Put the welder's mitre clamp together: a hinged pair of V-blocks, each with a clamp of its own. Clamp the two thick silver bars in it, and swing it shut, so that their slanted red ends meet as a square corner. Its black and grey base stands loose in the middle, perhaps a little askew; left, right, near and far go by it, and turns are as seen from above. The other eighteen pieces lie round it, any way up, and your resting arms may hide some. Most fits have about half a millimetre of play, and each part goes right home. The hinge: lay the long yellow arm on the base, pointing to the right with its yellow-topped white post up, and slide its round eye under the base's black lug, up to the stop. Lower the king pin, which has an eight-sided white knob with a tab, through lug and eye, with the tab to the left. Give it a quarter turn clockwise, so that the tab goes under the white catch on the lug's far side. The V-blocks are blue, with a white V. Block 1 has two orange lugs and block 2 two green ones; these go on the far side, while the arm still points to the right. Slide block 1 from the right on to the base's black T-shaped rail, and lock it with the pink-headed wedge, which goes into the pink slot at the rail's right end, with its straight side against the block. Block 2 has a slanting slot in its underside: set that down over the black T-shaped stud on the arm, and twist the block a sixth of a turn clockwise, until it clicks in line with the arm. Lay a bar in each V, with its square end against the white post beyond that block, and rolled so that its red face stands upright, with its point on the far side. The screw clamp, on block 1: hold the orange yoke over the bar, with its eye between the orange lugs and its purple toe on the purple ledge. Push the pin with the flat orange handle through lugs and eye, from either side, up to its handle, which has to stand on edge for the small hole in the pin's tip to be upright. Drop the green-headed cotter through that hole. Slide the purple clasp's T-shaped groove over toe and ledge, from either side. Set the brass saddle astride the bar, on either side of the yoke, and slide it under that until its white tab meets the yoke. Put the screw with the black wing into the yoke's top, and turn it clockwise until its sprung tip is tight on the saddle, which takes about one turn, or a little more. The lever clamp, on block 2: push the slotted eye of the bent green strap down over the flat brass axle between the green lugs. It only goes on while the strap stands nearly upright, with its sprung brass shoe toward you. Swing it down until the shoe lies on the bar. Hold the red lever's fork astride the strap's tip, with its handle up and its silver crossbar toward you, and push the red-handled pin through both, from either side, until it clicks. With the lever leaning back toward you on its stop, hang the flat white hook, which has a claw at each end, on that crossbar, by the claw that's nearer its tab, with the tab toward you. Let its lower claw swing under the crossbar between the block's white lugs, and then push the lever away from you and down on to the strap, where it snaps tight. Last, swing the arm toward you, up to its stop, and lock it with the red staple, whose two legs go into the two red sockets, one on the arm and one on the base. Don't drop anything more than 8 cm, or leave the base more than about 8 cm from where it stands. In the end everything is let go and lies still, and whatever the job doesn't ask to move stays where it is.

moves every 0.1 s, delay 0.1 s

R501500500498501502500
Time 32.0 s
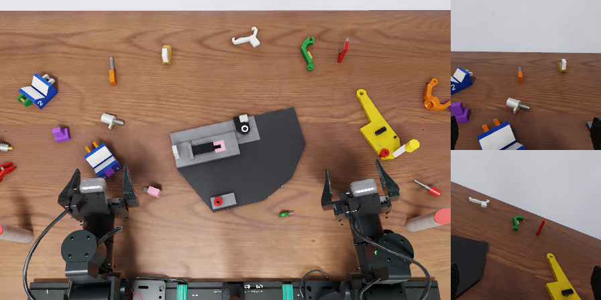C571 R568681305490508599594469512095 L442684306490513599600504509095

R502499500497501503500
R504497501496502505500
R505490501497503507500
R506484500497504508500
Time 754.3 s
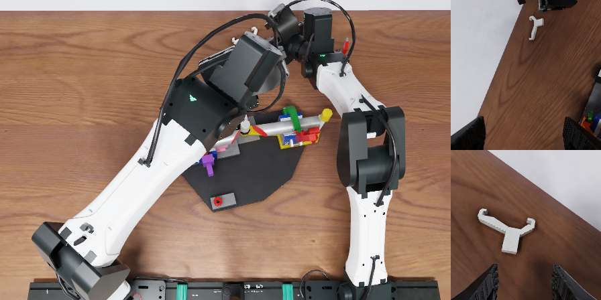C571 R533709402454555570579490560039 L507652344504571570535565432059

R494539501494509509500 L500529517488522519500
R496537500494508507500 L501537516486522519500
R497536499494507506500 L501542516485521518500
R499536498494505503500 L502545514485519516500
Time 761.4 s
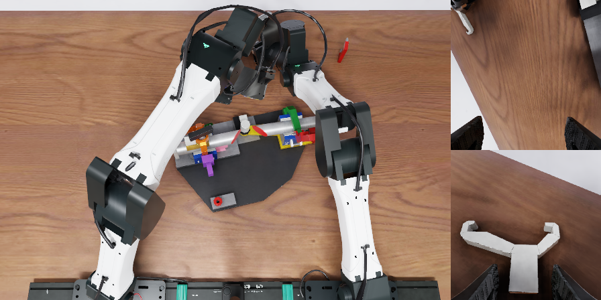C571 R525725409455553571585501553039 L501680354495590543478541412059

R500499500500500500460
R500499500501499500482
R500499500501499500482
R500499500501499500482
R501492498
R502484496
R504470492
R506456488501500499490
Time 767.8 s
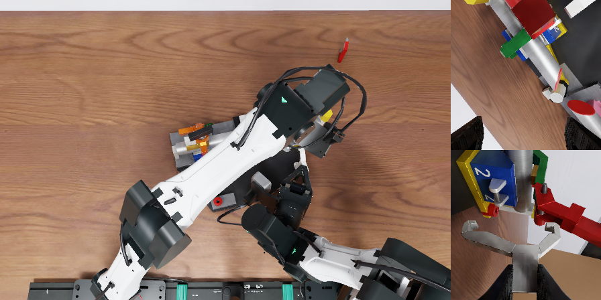C571 R549701310537521591500403523018 L536680329510590542450541423059

R508501499499501497490 L508498490501503500500
R510502498498501497490 L508498490501503500500
R510501498 L509498489501503500500
R509500498 L508498489501503500500
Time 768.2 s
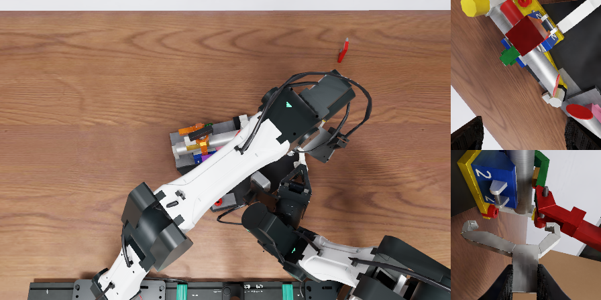C571 R549701310537521591498403523018 L538680327511590542449541425059

R508500498 L507498491501503500500
R508499498 L505498493
R508499499 L503498495
R508498499 L502498495
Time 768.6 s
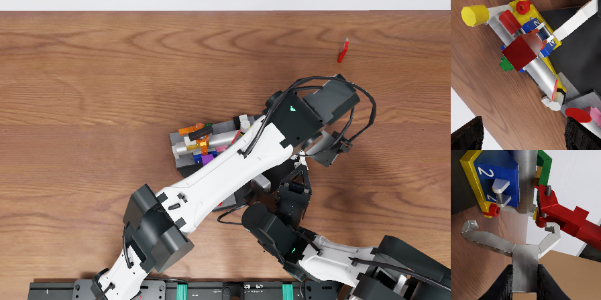C571 R549702310537521590497403524018 L539680326511590541448541425059

R508499499 L503498495
R508498499 L502498496
R508498499 L501498497
R508498499 L501498497
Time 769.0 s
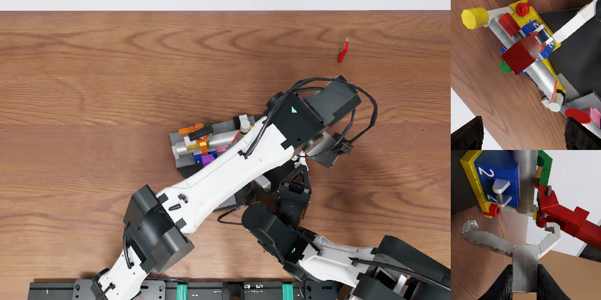C571 R549702310537521590497403524018 L539680325511590541447541426059

R508498499 L500498497
R508498499 L501498497
R507498498 L500498497
R504498498 L500498498
R502498499 L501498497
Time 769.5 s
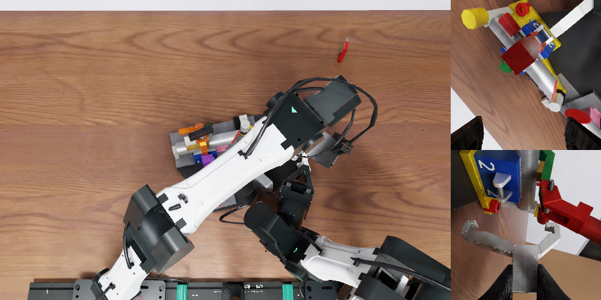C571 R550702310538521590497403525018 L539680325511590541447541426059

R502499499 L500498497
R502499499 L500498497
R502499499 L500498497
R502499499 L500498497
R502499499 L500498497
R501498499 L500498498
R501498500 L500497498
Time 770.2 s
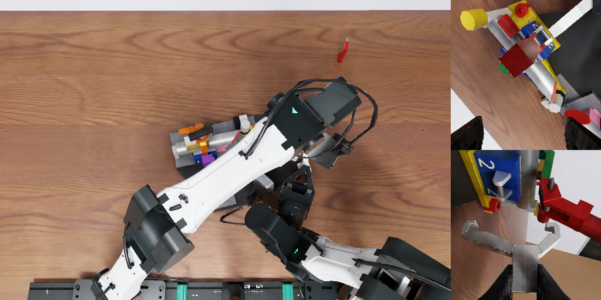C571 R551702310538521590497403524018 L540681325511590541447540426059

L500496499
L500496499
L500496499
L500496499
L500496499
L499496499
L499496500
L499496500
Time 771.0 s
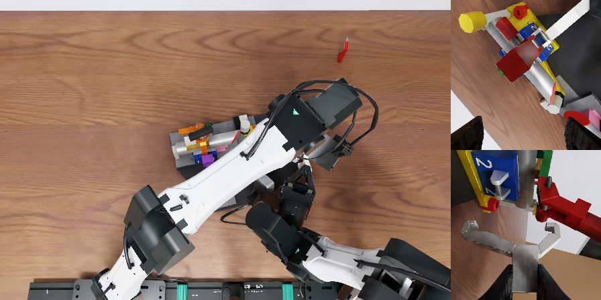C571 R551701310538521590497403524018 L540681325511591541446540426059

L499495500
L499495500
R500500501 L499495500
R500500503 L499495500
R500500504 L499496500
R500502503500500499490 L499497500
